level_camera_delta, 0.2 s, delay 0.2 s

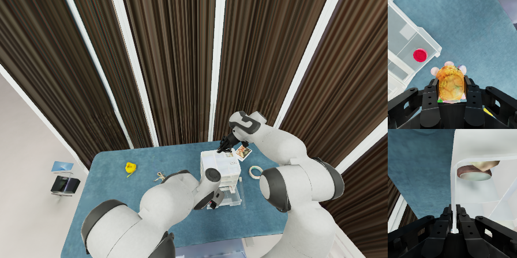R 138 862 662, -62 78 -8, 13 0 -99, 5. L 20 973 393, -14 99 7, -57 -2 -82, 34. Camera 1103, -2 71 70, 100 2 0

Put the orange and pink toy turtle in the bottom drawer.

R500508496500499499495 L573506525502516494466
